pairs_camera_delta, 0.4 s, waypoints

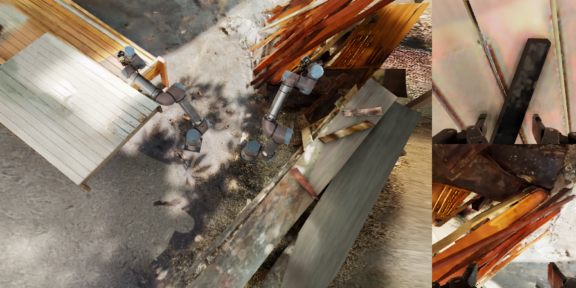R 706 -605 1740, 19 -48 86, -94 17 30, 88. L -819 -742 2156, -39 5 92, -81 46 -36, 59. Camera 1822, 8 -36 -93

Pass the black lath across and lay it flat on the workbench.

R: position x=+0 y=+0 z=+0 rotation rx=-0.1 ry=+0.0 rz=-0.1 grip=-1 | L: position x=+0 y=+3 z=+7 rotation rx=+0.1 ry=-0.1 rz=+0.1 grip=+1
